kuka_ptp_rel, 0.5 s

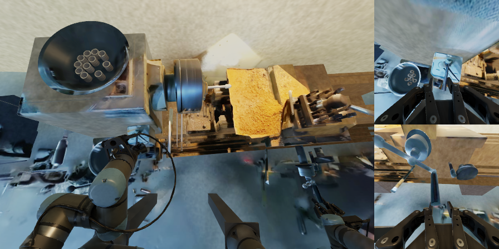R joints -169 -143 -117 -8 135 -85, 157 -805 710, 72 9 -69, 12 -99 0, 42. L joints -94 -78 -140 -27 101 -21, 418 194 1000, 45 16 -88, 33 -94 0, 42. Camera 347 -48 1643, 26 1 -97, 2 -100 -1

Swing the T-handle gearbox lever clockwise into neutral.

R: GRIP(42.0)
L: PTP_REL {A1 0.77, A2 0.00, A3 -0.12, A4 0.25, A5 -0.33, A6 0.71}
